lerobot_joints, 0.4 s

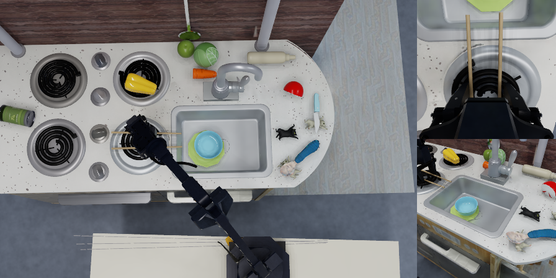R joints 41 39 -14 -1 64 132, 320 279 30, 0 0 -100, -100 1 0, 47. Camera 75 113 1321, 19 0 -98, -1 -100 -1
{"j1.pos": 40.7, "j2.pos": 39.1, "j3.pos": -13.5, "j4.pos": -0.8, "j5.pos": 63.7, "j6.pos": 131.6, "grip.pos": 84}

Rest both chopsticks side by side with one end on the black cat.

{"j1.pos": 41.0, "j2.pos": 39.1, "j3.pos": -13.4, "j4.pos": -0.9, "j5.pos": 63.4, "j6.pos": 131.6, "grip.pos": 47}
